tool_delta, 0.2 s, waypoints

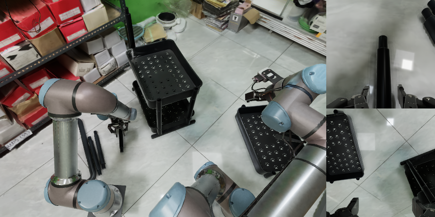R 400 610 450, 1 89 45, -100 0 4, 88. L -302 1176 557, 8 90 -42, -98 0 -18, 48. Camera 1209, 0 83 55, 100 0 0

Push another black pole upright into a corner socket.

L500500513500500500501
